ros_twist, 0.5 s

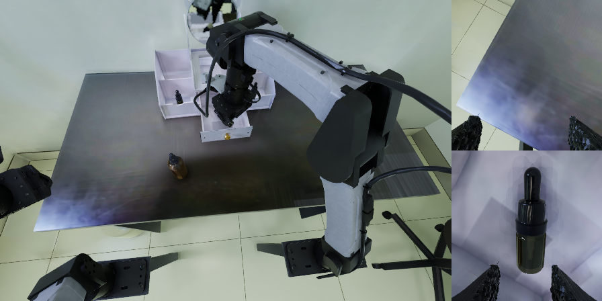R 381 -61 118, -1 7 -100, 62 -79 -6, 40. L 191 380 173, 46 23 -86, 45 -89 0, 64. Camera 55 1 568, 44 -8 -90, -9 -99 4

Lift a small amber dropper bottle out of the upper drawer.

right_twist: {linear: {x: 0.001, y: 0.003, z: -0.032}, angular: {x: 0.00, y: -0.01, z: 0.01}}
right_gripper: {position: 0.039}
left_twist: {linear: {x: 0.000, y: 0.000, z: 0.000}, angular: {x: 0.00, y: 0.00, z: 0.00}}
left_gripper: {position: 0.064}
